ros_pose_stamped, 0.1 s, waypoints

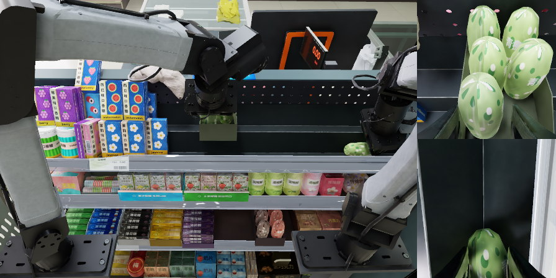R 243 -415 41, 19 -24 -95, -98 3 -20, 31. L 275 -16 143, 59 -1 -81, -3 -100 -1, 41. Camera -232 2 566, 69 -2 -72, -2 -100 1
right_pose: {position: {x: 0.2425, y: -0.4151, z: 0.0415}, orientation: {x: 0.680, y: -0.717, z: 0.154, w: 0.017}}
right_gripper: {position: 0.0312}
left_pose: {position: {x: 0.2751, y: -0.0156, z: 0.1434}, orientation: {x: -0.951, y: 0.016, z: -0.310, w: 0.001}}
left_gripper: {position: 0.0415}

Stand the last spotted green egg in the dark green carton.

right_pose: {position: {x: 0.2334, y: -0.4067, z: 0.0495}, orientation: {x: 0.679, y: -0.719, z: 0.150, w: 0.002}}
right_gripper: {position: 0.0263}
left_pose: {position: {x: 0.2680, y: -0.0135, z: 0.1527}, orientation: {x: -0.951, y: 0.013, z: -0.308, w: -0.004}}
left_gripper: {position: 0.0402}
